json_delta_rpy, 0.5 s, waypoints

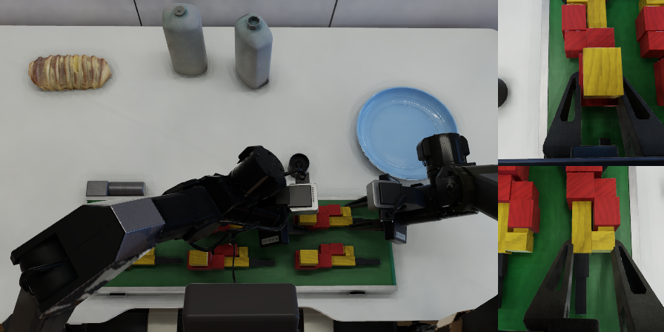R 216 -192 53, 0 77 -63, 100 0 0, 31. L 208 -106 52, 1 -75 -66, -100 -1 1, 28. Camera 1 2 865, 35 -2 -94, 0 -100 2

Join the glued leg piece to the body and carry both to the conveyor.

{"right": {"position": {"x": 0.3, "y": -0.3, "z": -3.1}, "rotation": {"roll": 0.0, "pitch": -0.1, "yaw": -0.1}, "grip": 0.00}, "left": {"position": {"x": 1.7, "y": -1.4, "z": -2.2}, "rotation": {"roll": -0.3, "pitch": 0.1, "yaw": 0.1}, "grip": 0.00}}
